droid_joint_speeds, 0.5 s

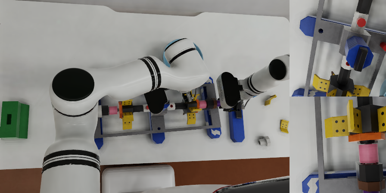R joints 86 85 -34 68 -23 27 -77, 320 -226 79, -5 1 -100, 100 6 -5, 22. L joints -74 -104 -41 -66 -75 62 8, 342 -58 164, 7 -32 -95, 96 27 -2, 36. Camera 153 197 892, 23 -17 -96, -5 -98 17

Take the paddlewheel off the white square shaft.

[0.00, 0.00, 0.00, 0.00, 0.00, 0.00, 0.00, 1.00, 0.14, 0.03, 0.07, -0.18, 0.04, -0.10, 0.19, 0.37]
